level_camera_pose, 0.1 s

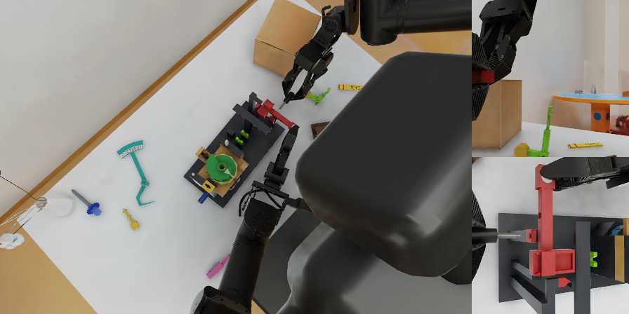R 158 900 365, -31 87 -39, -78 -1 62, 15. L 163 894 262, 39 -1 92, 1 100 1, 12. Camera 1049, 0 98 20, 100 0 0
R539725341469587461422499562015 L541723315539499592501600501012

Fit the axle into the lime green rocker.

R539725341469587461422500562000 L540724316538499593500600501000
